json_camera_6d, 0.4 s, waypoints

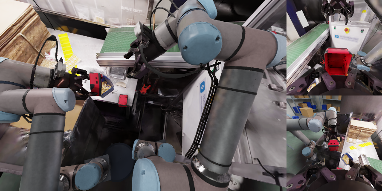R -68 -115 473, -72 35 59, -14 -92 37, 88. L -226 -42 551, 71 12 70, 21 90 -37, 76. Camera 980, 12 -41 -90
{"right": {"position": [-0.068, -0.115, 0.473], "rotation": [-0.675, -0.184, -0.714, -0.140, -0.919, 0.370], "gripper": 0.088}, "left": {"position": [-0.226, -0.042, 0.551], "rotation": [0.676, -0.412, -0.611, 0.212, 0.903, -0.374], "gripper": 0.076}}

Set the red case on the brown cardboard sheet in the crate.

{"right": {"position": [0.005, -0.148, 0.445], "rotation": [-0.826, -0.081, -0.558, -0.143, -0.927, 0.346], "gripper": 0.088}, "left": {"position": [-0.225, -0.042, 0.552], "rotation": [0.676, -0.412, -0.611, 0.212, 0.903, -0.375], "gripper": 0.036}}
